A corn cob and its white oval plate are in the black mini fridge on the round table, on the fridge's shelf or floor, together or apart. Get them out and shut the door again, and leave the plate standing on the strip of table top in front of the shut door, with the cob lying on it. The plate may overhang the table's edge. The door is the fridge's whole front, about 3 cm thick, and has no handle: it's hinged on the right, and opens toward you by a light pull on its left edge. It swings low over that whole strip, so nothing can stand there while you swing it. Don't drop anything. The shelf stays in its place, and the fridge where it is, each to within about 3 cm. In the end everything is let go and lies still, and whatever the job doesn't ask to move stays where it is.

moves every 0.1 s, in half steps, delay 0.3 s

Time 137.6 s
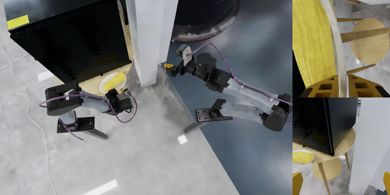C571 R531673364428528563566499576093 L451735346484557580530580449007

L457508500503496519494
L455508500503496519494
L458508498503496519494
L466506498501496514494
L480502498501498508494
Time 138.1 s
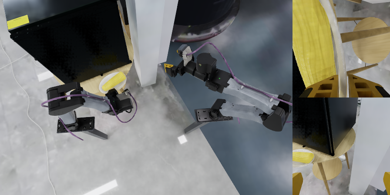C571 R531673364428528563566499576093 L450735346483556581528582450007

L486500498
L489500496
L494500497
hold
hold
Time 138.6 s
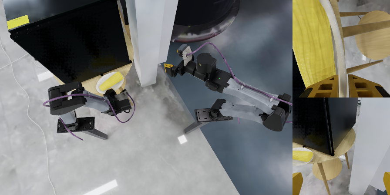C571 R531673364428527563566499576093 L446736347479554582525584451007

hold
L504498501
L504498501
L504498501
L504498501
L504498501
L504498501
L504498501
L504498501
L504498501
L504498501
L504498501
L504494503500500498514
L503488505
L503484507501500496511
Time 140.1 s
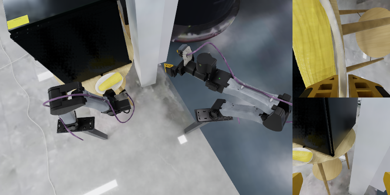C571 R530673364428527563566499576093 L445736346478554581523584451007

L503480507
L501484506500500498510
L499488504500502500510
L507488485499502504506
L516486466499502506500
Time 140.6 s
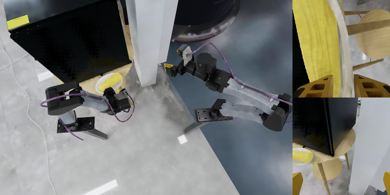C571 R530673364428527563566499576093 L445735347478554582525584451022

L520486447
L520488436497500504500
L506460432495496503518
L498428433495492503518
L493408448497490504540
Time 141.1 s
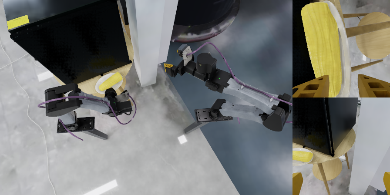C571 R530673364428527563566499576093 L449731343481554582524584451029

L484400463502490502540
L471434481501490506530
L470466488498492510511
L477488490498496510500
L487492492497498506500
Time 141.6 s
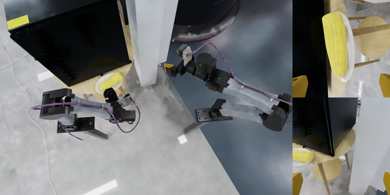C571 R530673364428527563566499576093 L454718333482554582526583451085

L494494491
L496496491
L497496491
L499496496
hold
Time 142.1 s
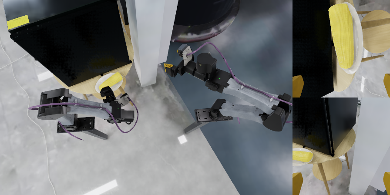C571 R530673364428527563566499576093 L450715333478553582524584452092

hold
hold
hold
hold
hold
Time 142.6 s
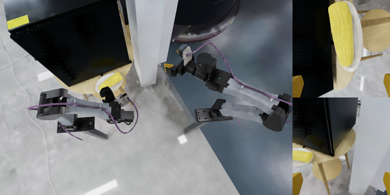C571 R530673364428527563566499576093 L450715332477554581524584451092

hold
hold
hold
hold
hold
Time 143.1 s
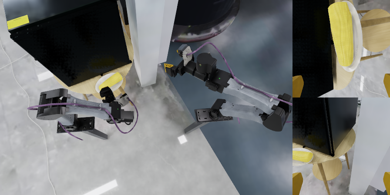C571 R530673364428527563566499576093 L450715332477554581524584451092

hold
hold
hold
hold
hold
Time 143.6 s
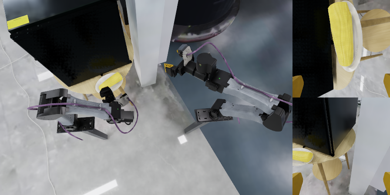C571 R530673364428527563566499576093 L450715332477554581524584451092

done
